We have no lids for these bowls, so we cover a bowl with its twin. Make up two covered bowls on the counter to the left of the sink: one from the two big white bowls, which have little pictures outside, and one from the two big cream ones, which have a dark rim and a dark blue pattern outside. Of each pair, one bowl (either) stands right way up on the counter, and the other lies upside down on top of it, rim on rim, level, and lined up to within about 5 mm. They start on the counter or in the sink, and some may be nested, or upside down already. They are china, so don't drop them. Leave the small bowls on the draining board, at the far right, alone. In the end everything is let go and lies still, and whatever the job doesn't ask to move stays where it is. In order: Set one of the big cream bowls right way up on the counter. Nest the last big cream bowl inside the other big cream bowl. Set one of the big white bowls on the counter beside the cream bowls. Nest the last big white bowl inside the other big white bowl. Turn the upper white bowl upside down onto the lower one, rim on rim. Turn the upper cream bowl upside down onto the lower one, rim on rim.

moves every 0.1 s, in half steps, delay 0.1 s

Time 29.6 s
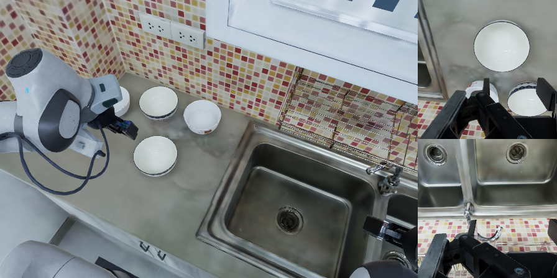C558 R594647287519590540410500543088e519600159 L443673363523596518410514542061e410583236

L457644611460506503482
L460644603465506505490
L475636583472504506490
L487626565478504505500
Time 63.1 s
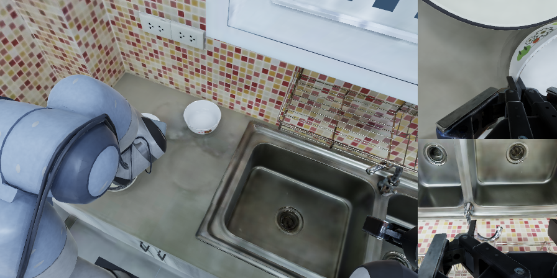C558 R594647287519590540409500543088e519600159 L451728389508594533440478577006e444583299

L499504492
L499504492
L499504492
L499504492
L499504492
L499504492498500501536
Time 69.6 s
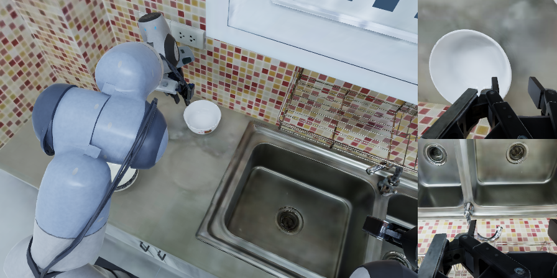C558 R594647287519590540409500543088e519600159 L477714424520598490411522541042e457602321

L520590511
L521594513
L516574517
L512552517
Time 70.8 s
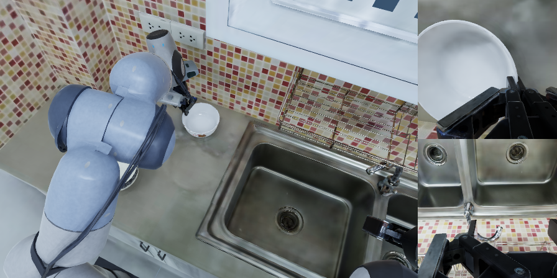C558 R594647287519590540409500543088e519600159 L480728422518598490411521541005e459607324

L507508516
L505508515
L503506512
L501506506
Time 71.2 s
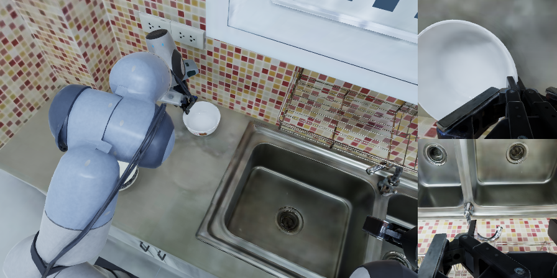C558 R594647287519590540409500543088e519600159 L480728424520598491411522541005e459608325

L500506500
L498506496
L498506496
L498506496
L498506496
L498506496
L498506496
L498506496
L498506496
L498506496
L498500496
L498494496
L490472493498502501496
L483448492498506501496
L452420486499516503496
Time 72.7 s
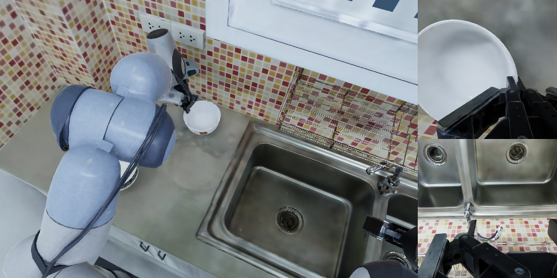C558 R594647287519590540409500543088e519600159 L481728425520598491411522541005e459608325

L422392477499524503496
L379374464499536503496
L349366451497544503496
L328378436496550502496
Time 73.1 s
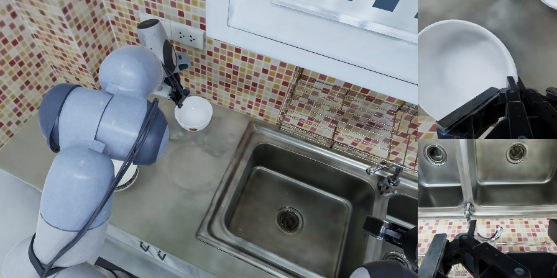C558 R594647287519590540409500543088e519600159 L468717426518598490419521554005e453604323

L319394427496552502496
L331424424496550502496
L342448423496548502496
L388496434496536502496
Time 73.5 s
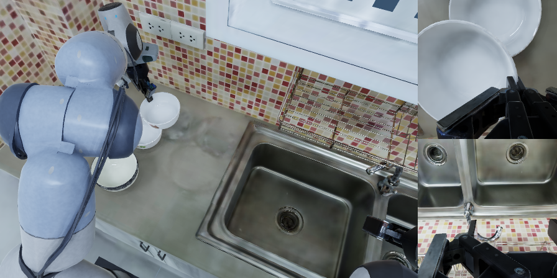C558 R594647287519590540409500543088e519600159 L441707421515598486435521573005e444598320

L425534444495526502496
L464560453495516504496
L485574467498510505496
L495564478500506504496
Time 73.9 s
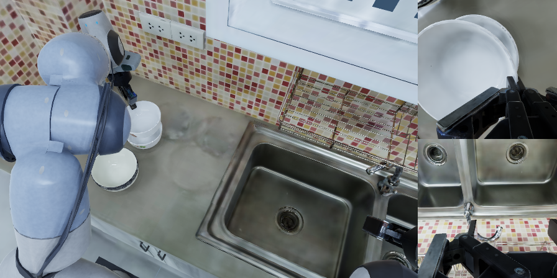C558 R594647287519590540410500543088e519600159 L432713416515597483442523579005e441597321

L497548484
L497524488
L497508488
L497500488
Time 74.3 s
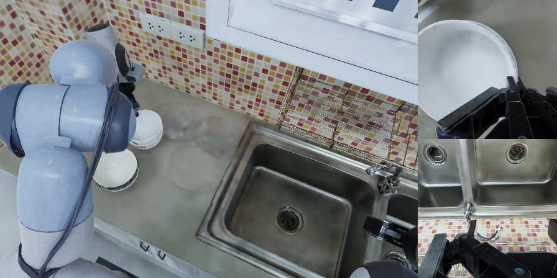C558 R594647287519590540410500543088e519600159 L432722415512598482444522580005e442600323

L497500488
L497500488
L497500488
L497500488
L497500488
L497500488
L497500488
L497500488
L497500488
R492504506500498500500 L497500488501500502538
R484508509501494502500 L497500488501500502538
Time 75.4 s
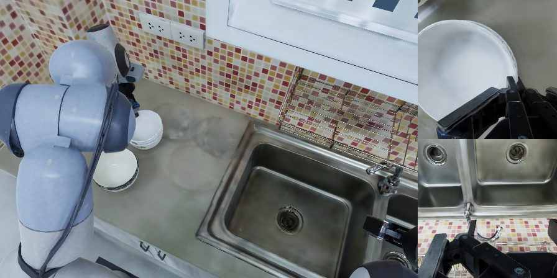C558 R594647287519590540410500543088e520600158 L432722415513598482444522580005e442600324

R449524533500482504500 L496492491501500502538
R413540556499470507500 L497482493500500500525
R374558582500458511500 L494450501501502497512
R355570597501450513500 L491424504502504495500
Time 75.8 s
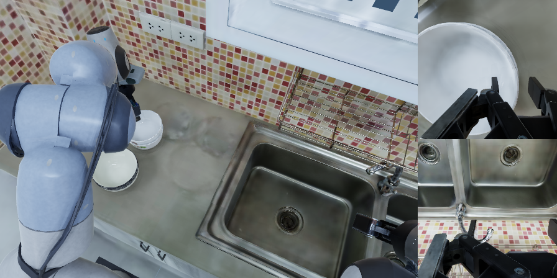C558 R587650291514590541407498536088e523599158 L432723414512598482443522580042e441600323

R346576603501446513500 L484412503507512482506
R346580601499446513500 L479410496509520470506
R346580601499446513500 L475432487515530454514
R348578602499446513500 L473456479518538442508
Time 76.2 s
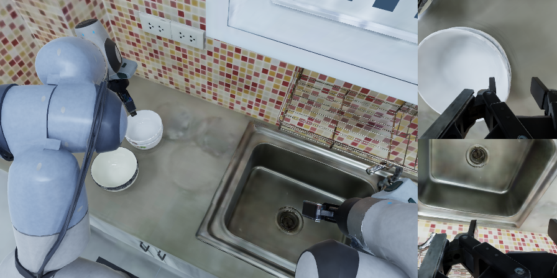C558 R565659305498590543401492511088e537593162 L429716416519597486451522584048e437597321

R350578601499446513500 L474478472521542434516
R353578602498446514500 L477488467522544431508
R354572606499448513500 L479492468522546431516
R356570609501448513500 L480494474524546430508
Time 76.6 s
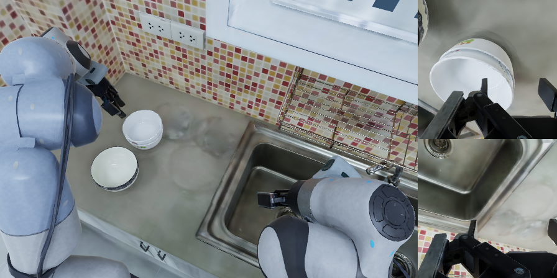C558 R542670318480589540402486484088e550583178 L423714413547588490478523595065e426597321

R356570614507450512500 L481498482525546432516
R357572616509452511500 L482498493525548432508
R357574616514454511500 L490506498521544438515
R358574615517454510500 L500512500517540444507
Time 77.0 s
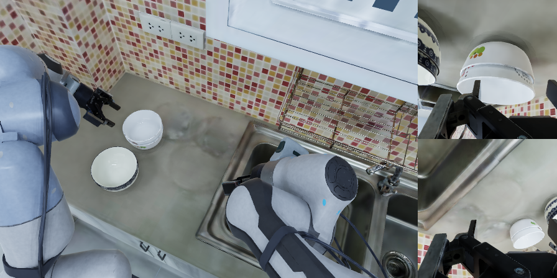C558 R519680332462585536411478459088e555576203 L419715406571569487507512599081e415603325

R360574619524456509500 L522524501512530458507
R361574620526456508500 L539532498510524467500
R362574622527456508500 L549528498505516481500
R357574622526456508500 L553520496501510488500
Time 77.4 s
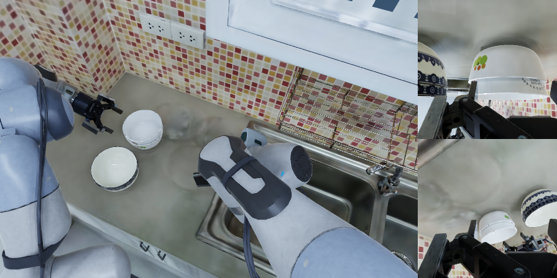C558 R494691347445577534428477435088e541577231 L422723405582554480523501597088e407614331

R357576622526456510500 L539504498499506494500
R354578621526456510500 L522494501
R361580620525456513500 L512490501
R371580623526458515500 L507488501
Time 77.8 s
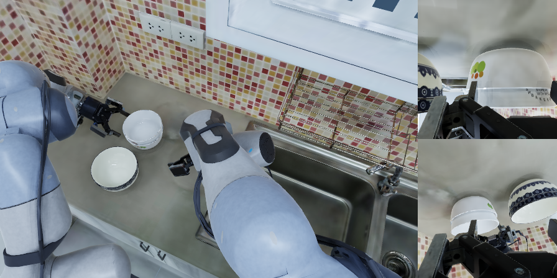C558 R474700360435570530444482419088e525585247 L426725404583551479525500597088e407617333

R419574638530460518500 L507488501
R460568651532462519500 L507488501e496494495
R500562658532466519500 L507488501e495494493
R520560655530472519500 L505488502
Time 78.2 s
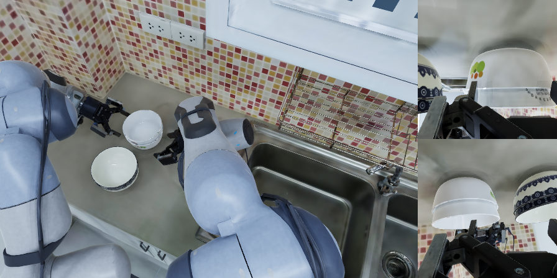C558 R461709377424561524463491407088e515601265 L426725404583551479525499597088e407617333

R500562624522480514500 L499490498
R472566591516488511500 L494490496
R446562557510492507500 L491492495
R437552535506496504500 L493494494
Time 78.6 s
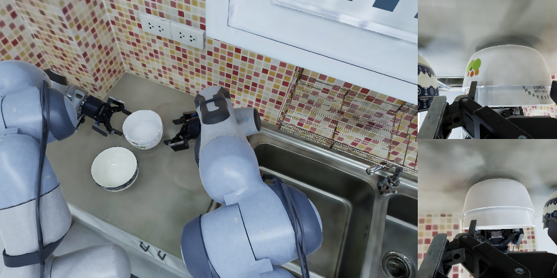C558 R462719394418553522474498404088e517618280 L427724405584551479525499597088e407617332

R451534522 L497498493
R473522518 L499500494
R492512517 L502502495
R499508513 L503502497
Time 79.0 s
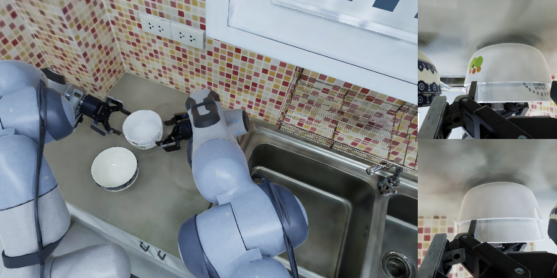C558 R455722396417551520476499403088e516625282 L427723405583551478525500597088e406616332

R500508511
R502510510
R501510508
R501510506
